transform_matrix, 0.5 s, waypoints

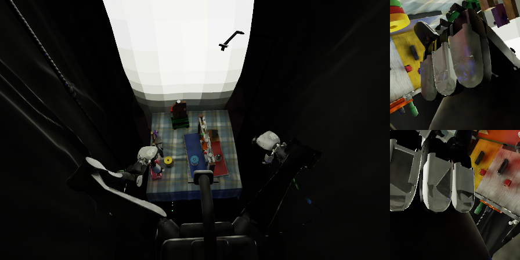R 362 -324 124, -6 46 -89, -94 -33 -11, 86, tips 37 132 72, 41 18 87, 26 79 3, 39 82 -12, 57 74 -22. L 341 194 67, 1 -70 -72, 100 1 0, 60, tips 20 -116 83, 22 -34 89, 19 -76 14, 35 -76 4, 52 -75 -7. Camera -126 46 1162, 52 -3 -85, -4 -100 1
right matrix: 0.342 -0.938 -0.057 0.362 -0.825 -0.329 0.459 -0.324 -0.450 -0.110 -0.887 0.124; gripper: 0.086; thumb: 0.037 0.132 0.072; index: 0.041 0.018 0.087; middle: 0.026 0.079 0.003; ring: 0.039 0.082 -0.012; little: 0.057 0.074 -0.022
left matrix: -0.011 1.000 0.008 0.341 0.716 0.013 -0.698 0.194 -0.698 -0.002 -0.716 0.067; gripper: 0.060; thumb: 0.020 -0.116 0.083; index: 0.022 -0.034 0.089; middle: 0.019 -0.076 0.014; ring: 0.035 -0.076 0.004; little: 0.052 -0.075 -0.007

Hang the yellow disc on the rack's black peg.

right matrix: 0.342 -0.938 -0.057 0.362 -0.825 -0.329 0.459 -0.324 -0.450 -0.110 -0.886 0.124; gripper: 0.088; thumb: 0.037 0.131 0.072; index: 0.041 0.019 0.087
left matrix: -0.006 1.000 0.001 0.362 0.701 0.005 -0.713 0.168 -0.713 -0.004 -0.701 0.054; gripper: 0.066; thumb: 0.020 -0.115 0.083
